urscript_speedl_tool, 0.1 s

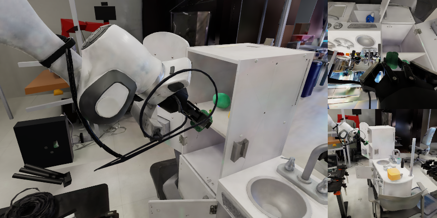R 107 257 469, 66 67 33, -44 -1 90, 44. Camera 733, 0 43 90, 100 0 0

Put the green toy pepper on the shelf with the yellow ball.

speedl(in_tool([-0.010, 0.034, -0.001, -0.04, -0.08, -0.02]), a=5)
rq_move(243)
